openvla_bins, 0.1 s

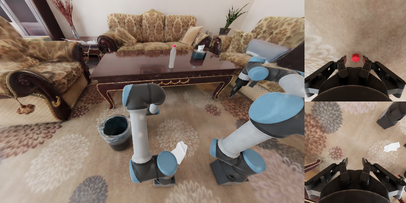R 684 -60 816, -1 73 68, -80 40 -44, 51. L -185 272 1085, -21 88 43, 82 40 -41, 57. Camera 972, 1 -74 -68

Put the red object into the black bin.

128 128 128 128 128 128 152 128 128 128 128 128 128 52
